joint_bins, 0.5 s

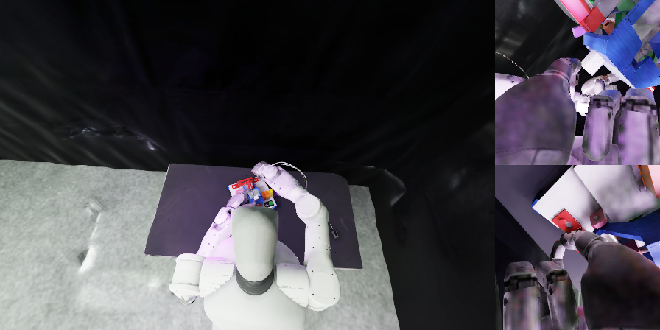R joints 94 -5 -36 43 -90 0 6, 613 -1 88, 13 3 -99, -87 -48 -13, 0, tips -32 -91 190, -30 -95 189, -18 -75 99, 1 -78 91, 19 -87 80. L joints 5 -16 68 109 -124 4 -21, 446 15 144, 37 -78 -50, 90 43 0, 32, tips -45 75 198, -43 115 198, -17 75 101, 3 76 93, 21 82 84. Camera -86 36 1324, 53 2 -85, 8 -100 2

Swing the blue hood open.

128 128 128 128 128 128 128 0 128 128 128 128 128 128 128 128 128 128 128 128 128 128 128 131 131 125 122 125 126 129 93 128 128 128 128 128 128 128 128 128 128 128 128 128 128 128
